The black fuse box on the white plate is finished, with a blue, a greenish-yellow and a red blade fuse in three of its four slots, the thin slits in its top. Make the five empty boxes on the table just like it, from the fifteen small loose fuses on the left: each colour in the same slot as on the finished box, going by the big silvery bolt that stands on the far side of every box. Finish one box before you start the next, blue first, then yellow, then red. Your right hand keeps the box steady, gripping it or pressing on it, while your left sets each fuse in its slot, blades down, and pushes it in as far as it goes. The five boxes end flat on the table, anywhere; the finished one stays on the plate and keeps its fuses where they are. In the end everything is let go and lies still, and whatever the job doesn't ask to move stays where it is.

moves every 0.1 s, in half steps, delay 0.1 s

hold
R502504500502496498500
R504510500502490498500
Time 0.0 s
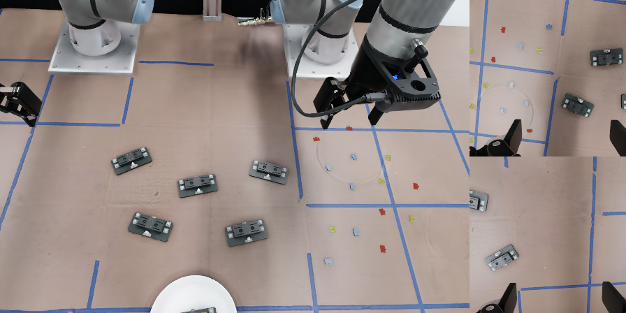C559 R409629337495599510400495500087 L558622339497600492401496484088

R506516500504484496500
R508524500506476492500
R512532500508468490500
R514540500510462488500
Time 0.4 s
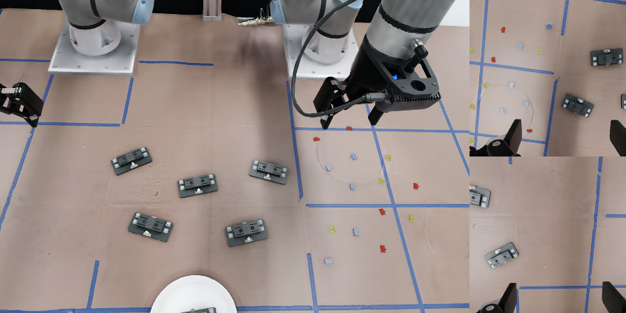C559 R409631337496599511400497493087 L558622339497600492401496484088

R516546500512454484500
R520552502514448482500
R522556504514442480500
R524562504516438476500
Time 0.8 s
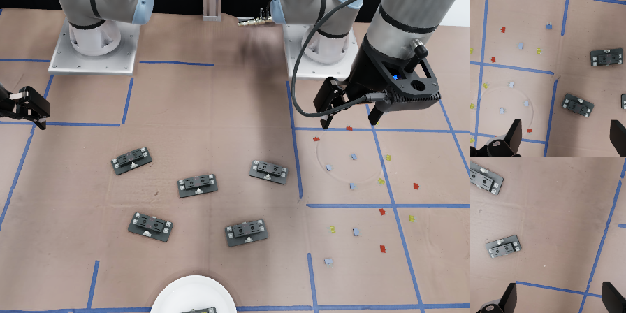C559 R411636337500599516404504473087 L558622339497600492401496484088

R526566506516434474500
R528570506516430470500
R530572508514426468500
R532576510514422464500
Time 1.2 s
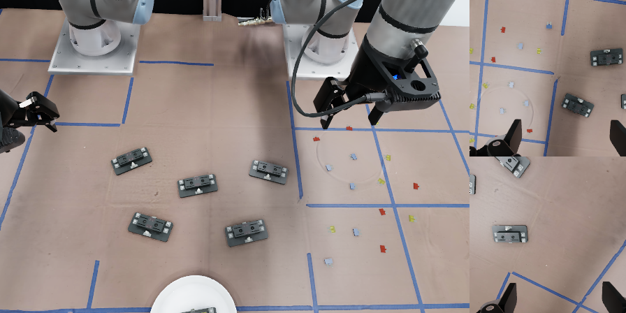C559 R414644338505597523416517449087 L558622339497600492401496484088

R532578512512420462500
R534578512512418460500
R536580514510418456500
R536580516508416454500
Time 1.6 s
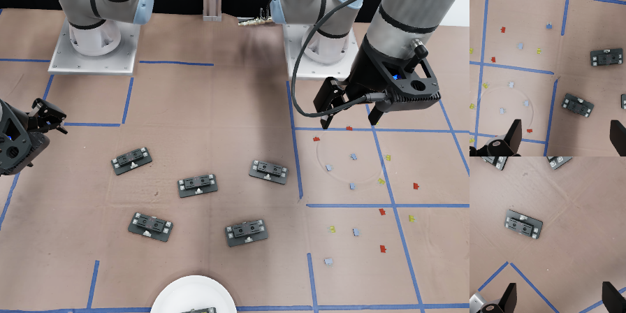C559 R418653339511595531441531426087 L558622339497600492401496484088

R538580518508416450500
R538580520506418448500
R538578520504418446500
R538578522502420446500
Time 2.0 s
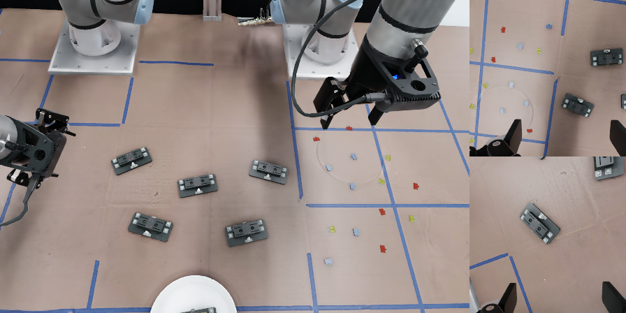C559 R422663341518590539477542412087 L558622339497600492401496484088

R538576522503422444500
R538574524501424444500
R538570524499428442500
R536568524499430442500
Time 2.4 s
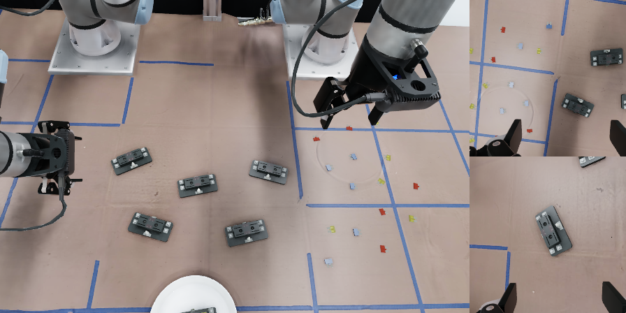C559 R427672343525585546516543411087 L558622339497600492401496484088

R536564524497434442500
R534562524495438444500
R532558524495442444500
R532556524492446446500
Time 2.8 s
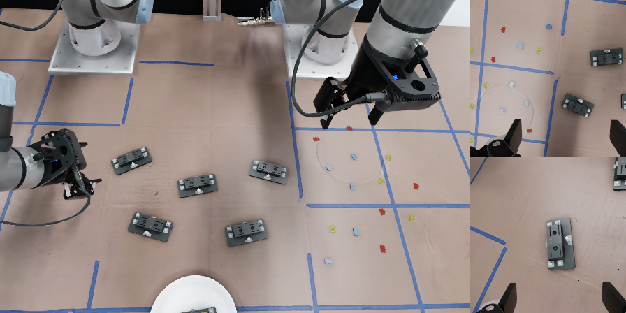C559 R431679346531579552549534420087 L558622339497600492401496484088

R530552524492450448500
R528548522492454452500
R526544520492458456500
R522538518494464460500
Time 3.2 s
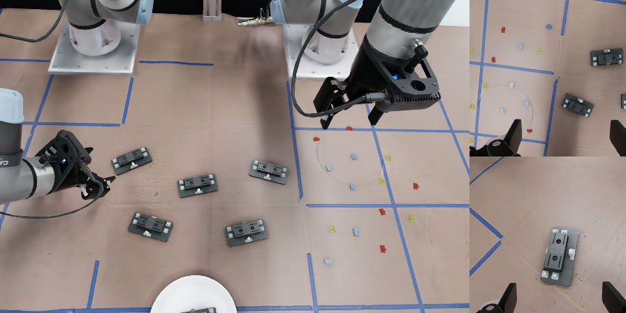C559 R434685349536574557570519431087 L558622339497600492401496484088

R520534518494468464500
R518530516494472468500
R516524514494478472500
R514520512496482478500
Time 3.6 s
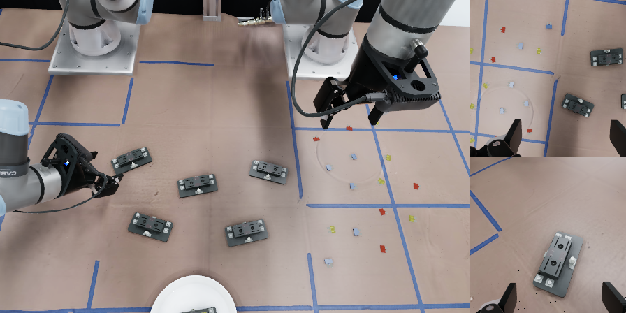C559 R436689350539570560580506441087 L558622339497600492401496484088

R510514508498488484500
R506510506498492490500
R504506504500496494500
R502504502
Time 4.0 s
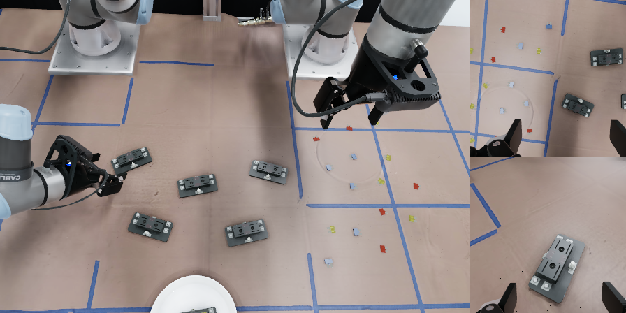C559 R437691351540569561583500444087 L558622339497600492401496484088

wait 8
L500502496
L502510488498500500500
L502520474494500498500
L506534454490500498500
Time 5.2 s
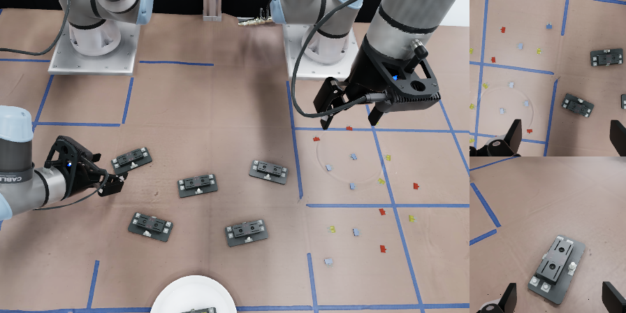C559 R438691351541568561583500445087 L558623338497600492401496484088

L509550438488500498500
L511564420484500496500
L511578406480500496500
L513592394478502496500
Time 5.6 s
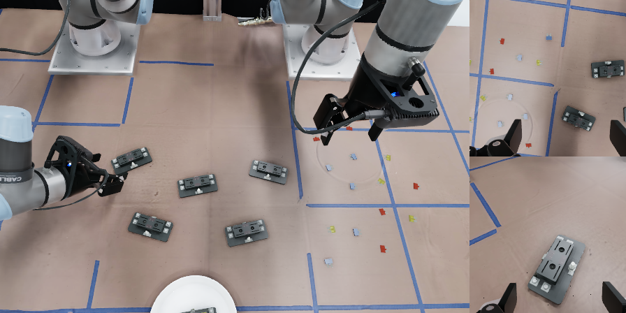C559 R437691351541568561583500445087 L559629330498599486401496484088

L515602386474502494500
L515612382472502494500
L517620380468500494500
L517626382466500494500
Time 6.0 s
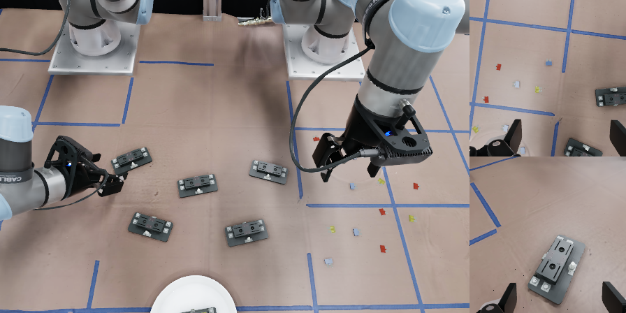C559 R437691351541568561583500445087 L561641317501597475401497485088

L517630386464500492500
L517632394464500492500
L517632404462500492500
L517630416462500492500
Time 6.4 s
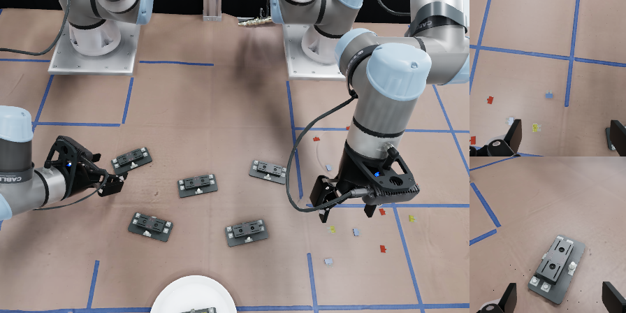C559 R437691351541568561583500445087 L563656303504592461401498485088

L517626428462500492500
L517620442462500492500
L514614454462500492500
L514606468462498492500
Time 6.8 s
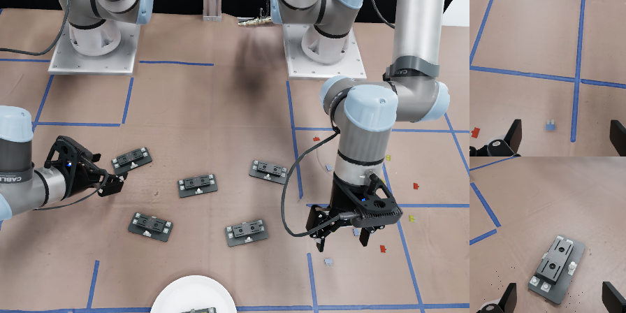C559 R437691351540568561583500445087 L565671294507585447401499485088

L512598480462498492500
L512590492464498494500
L510580504466498494500
L510572512468498494500
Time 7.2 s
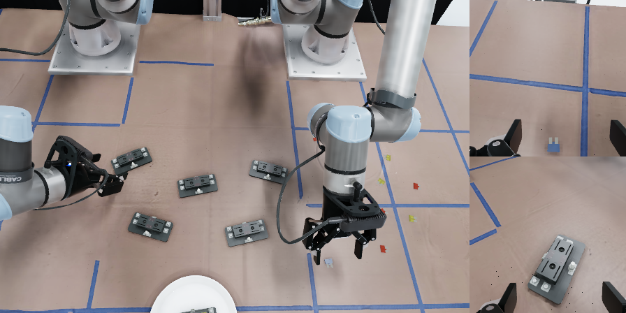C559 R437691351540568561583500445087 L566683291510575435401499485088

L510562520470498494500
L508554524472498494500
L508544526474498496500
L506536526478498496500
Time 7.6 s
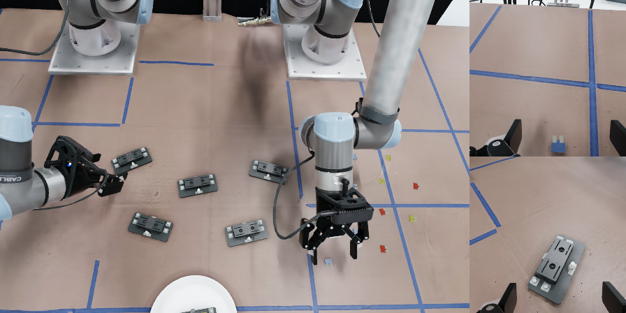C559 R437691351540568561583500445087 L567690293512566426401500484088

L504528526482500496500
L504522522486500496500
L502516516490500498500
L502510512494500498500
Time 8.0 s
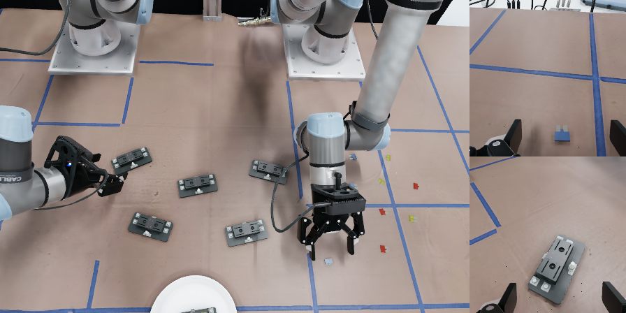C559 R437691351540568561583500445087 L568693296513560421401500484088

L502506506
L502504504
L500504502
hold
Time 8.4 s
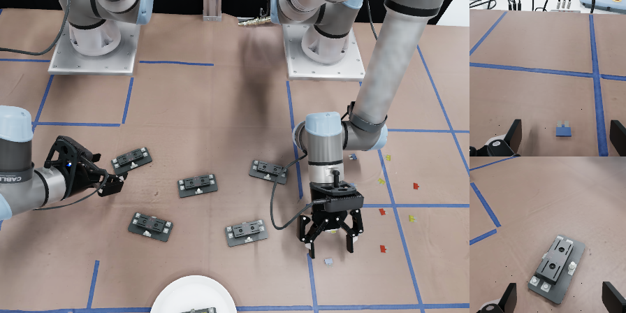C559 R437691351540568561583500445087 L568693297513559420401500484088

hold
hold
hold
R500500500500498500460 L500504500500500500460
R500502500500498500460 L500506500500500500460
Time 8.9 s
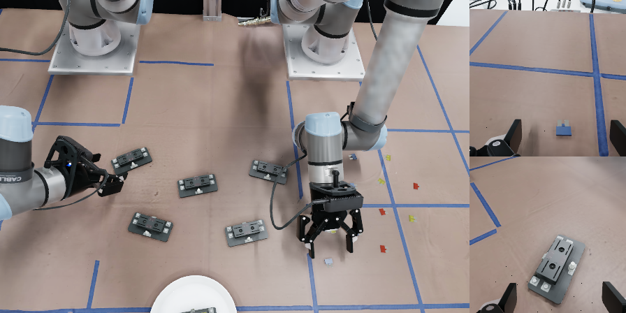C559 R437691351540568561583500445087 L568694297513559420401500484088

R500504500500500500460 L500508500500500500460
R500506502 L500508500
R502508502500500500460 L500510498500500500460
R500508502500500500460 L500510498500500500461
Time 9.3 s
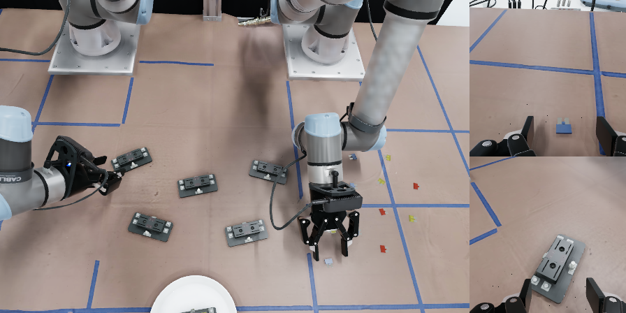C559 R437691351540568561584500445047 L568695297513559420401500484051

R500510502500500500460 L500512498500500500475
R500510502500500500460 L500514498500500500479
R500508502500500500463 L502510498500500500482
R500508502502500500476 L502508498498500500492
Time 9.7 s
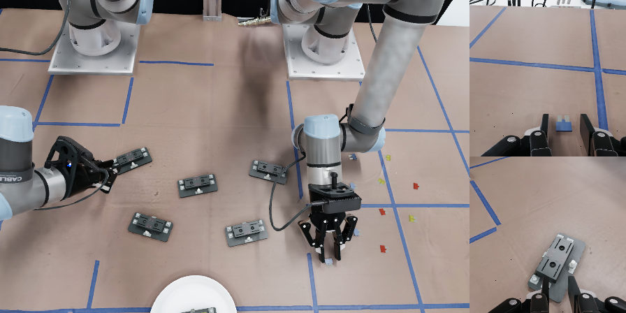C559 R437692351540569561584500445010 L568697297513559421401500484026

R500508502502500500490 L502506498
R500512502502500500492 L502504498
R500514502
R500514502
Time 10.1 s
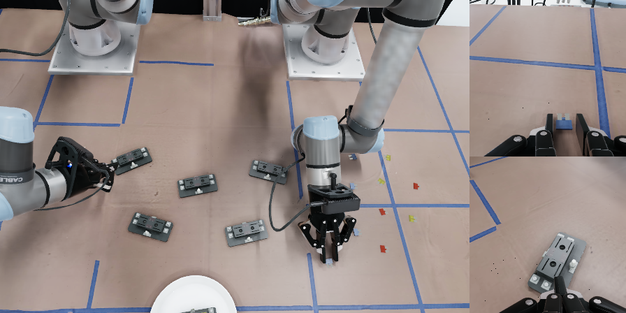C559 R437692351540568561584500445000 L568697297513559420401500484026

R500516500
R500514502
R500514502
R500514502
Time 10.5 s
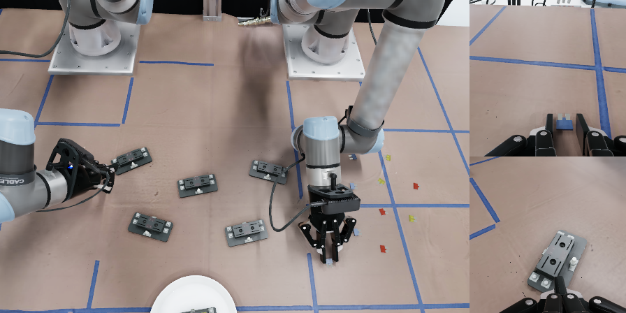C559 R437694351540568561584500445000 L568697297513559420401500484026

R500514502
R500514502
R500512502 L498500500
R500512502
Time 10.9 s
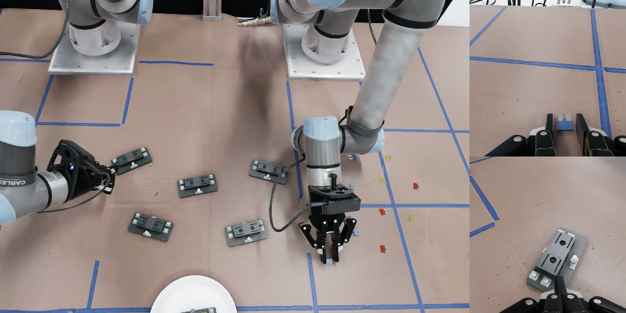C559 R437695351540568561584500445000 L568697297513558420401500484026

R500512502
R500512502
R500512502
R500510502
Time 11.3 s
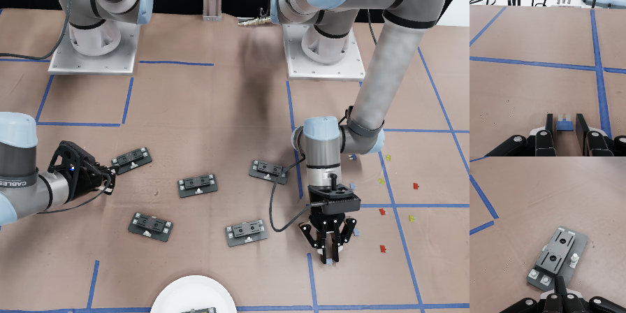C559 R437696351540568561584500445000 L568697297513558420401500484026

R500510502
R500508502
R500508502
R502508502
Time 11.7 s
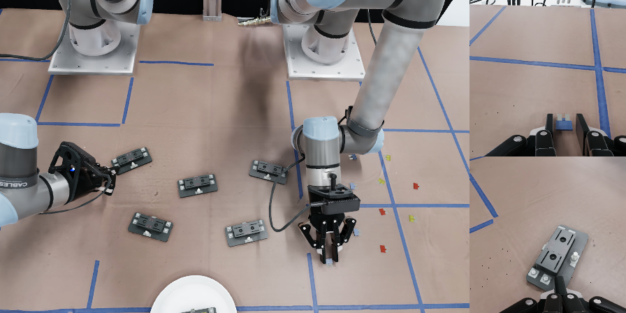C559 R437696351540568561584500445000 L568697297513559420401500484026

R502506502
R502506504
R500504504
R500504504
R500504502
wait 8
L502502500
hold
hold
hold
hold
L500504500
L498504502
hold
hold
hold
L500502500
L500500500
L500500500502500500474
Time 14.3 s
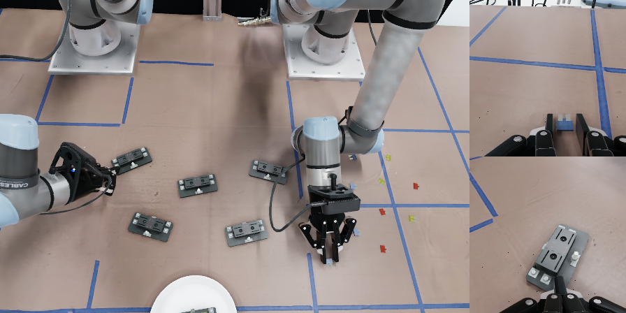C559 R437697351540568561584500445000 L568697297513558420401500484026

L500500500502500500474
L500500500502500500474
hold
L500500500502500500481
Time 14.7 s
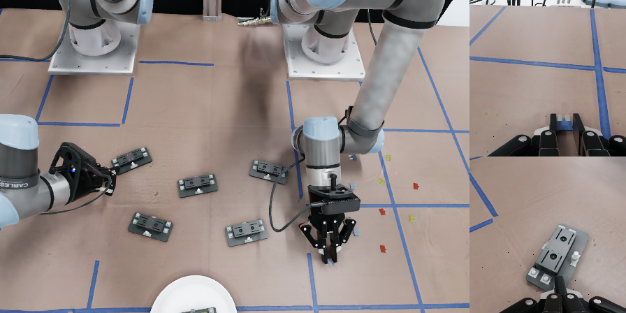C559 R437697351540568561584500445000 L568697297513559420401500484017

L500500500500500500484
L500500500500500500484
L500500500500500500484
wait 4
L500490500
L500478500
L500474502504500500490
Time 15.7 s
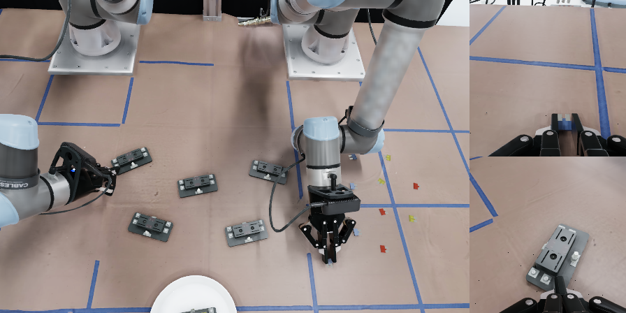C559 R437697351540568561584500445000 L568697297513559420401500484017

L498468502506500500490
L496470502510502498490
L496472502512504498490
L494472504514508496490
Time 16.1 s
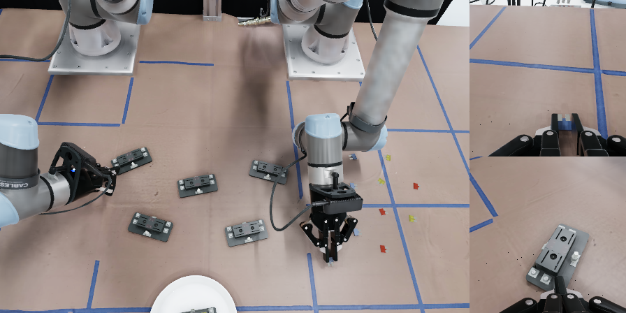C559 R437697351540568561584500445000 L568694297513562422401501484017

L492474504516510494490
L490474504518512490490
L490474504518514488490
L492478504514512490490
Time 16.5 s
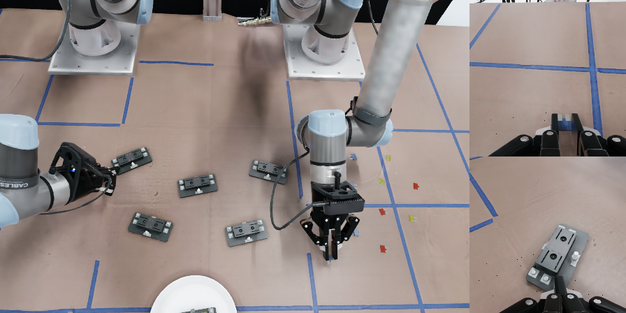C559 R437697351540568561584500445000 L567692298512567427401505488017

L492478502514514490490
L492478502514516488490
L492480502514516490490
L492480502514516488490
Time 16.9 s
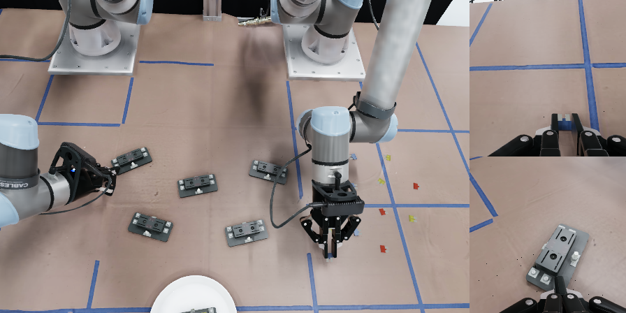C559 R437697351540568561584500445000 L566690298511571431401510495017

L490480502512518488490
L490480502512518488490
L492482500510516488490
L492484500510516490490
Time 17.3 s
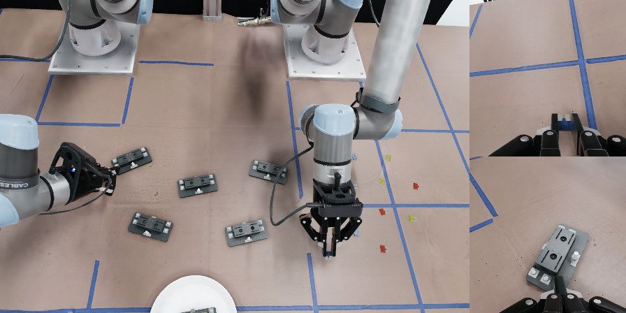C559 R437697351540568561584500445000 L565689299510575434401515503017

L494484500510514490490
L494486500510514490490
L494486500508514490490
L494486500508514490490
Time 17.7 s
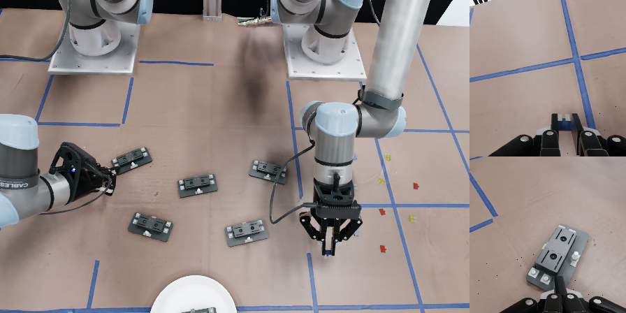C559 R437697351540568561584500445000 L564688299509577437402519509017

L494486500506514492490
L494488500504510494490
L494488500504510494490
L496488500506510494490
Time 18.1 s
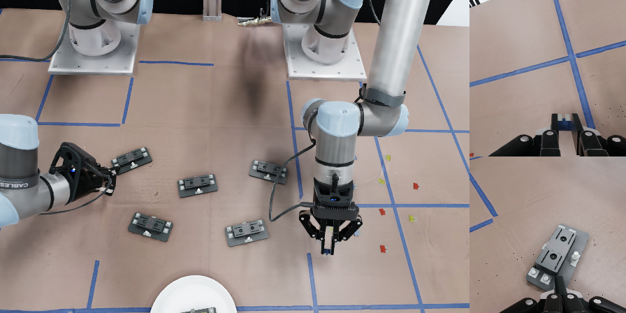C559 R437697351540568561584500445000 L564687300508579439403522515017

L496488500506512492490
L494488500506512492490
L494488500506514492490
L494488500506514492490
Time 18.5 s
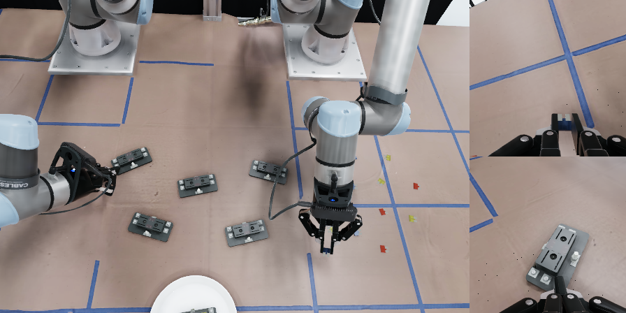C559 R437697351540568561584500445000 L563686300508581441405524520017

L494486500506514492490
L496488498504510494490
L496490498502508496490
L498492496
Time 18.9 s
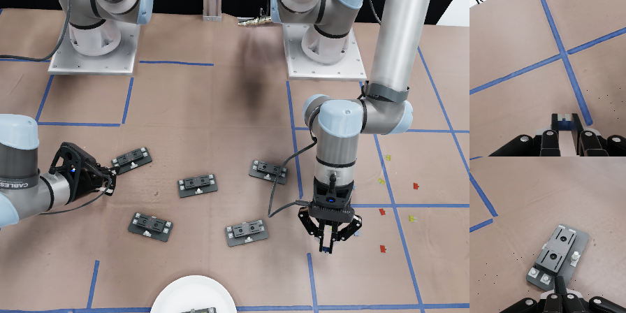C559 R437697351540568561584500445000 L563686300508582443407526525017

L498492496
L500492496
L500492496
L500492498
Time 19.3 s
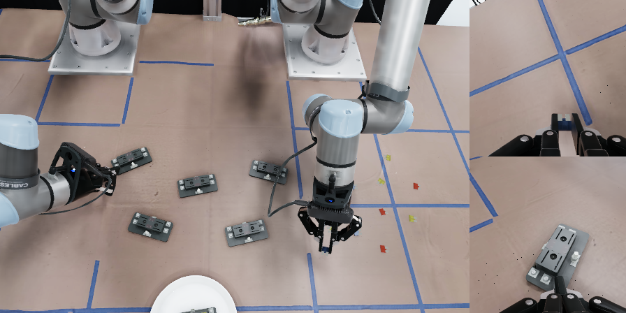C559 R437697351540568561584500445000 L563686300507582444407527527017

L500494498
L500494498
L500494498
L500494498
L500494498
L500494498
L500496498
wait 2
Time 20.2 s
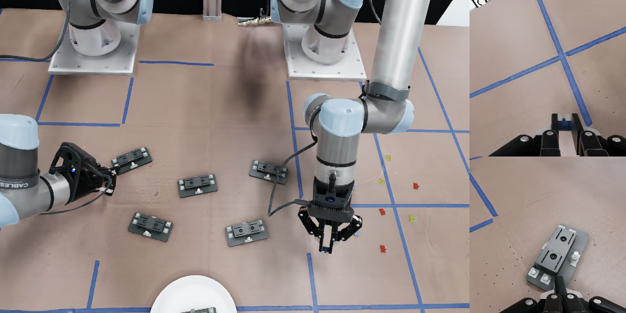C559 R437697351540568561584500445000 L562685300507582443407527527017

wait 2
L492502502502502496490
L466502508506514490490
L428504517512528478490
L380504533518548466490
L336502550522568452490
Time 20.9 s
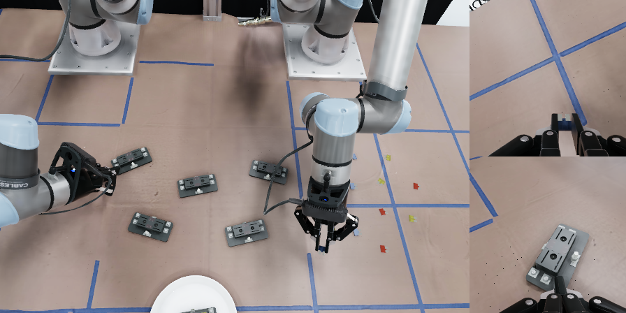C559 R437697351540568561584500445000 L557685301508583445411531534017

L297498572529588440490
L269494594531604430490
L315494580525584444490
L305488598527594438490
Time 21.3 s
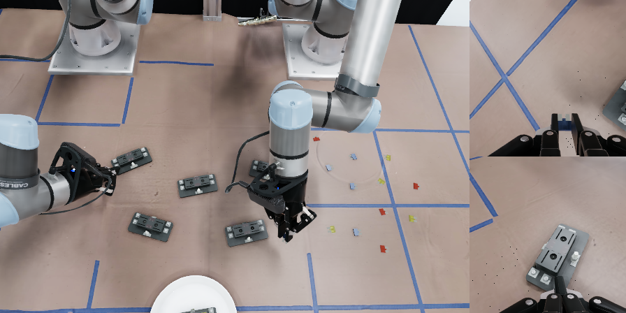C559 R437697351540568561584500445000 L533685310510587452439544566017

L299482616527600434490
L283474640529614424490
L327476616523592438490
L329470628523596436490
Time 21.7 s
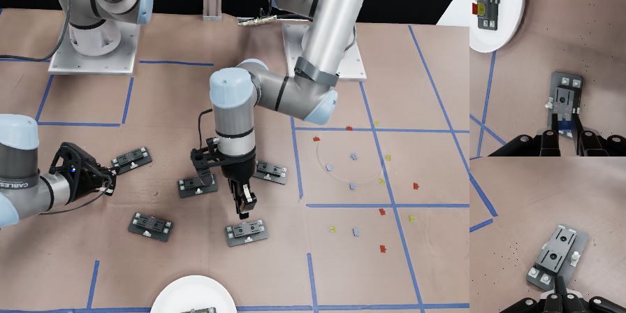C559 R437697351540568561584500445000 L510683323515589456484546587017

L337466635521596436490
L341460643521598434490
L351460643519596436490
L375462627515582444490
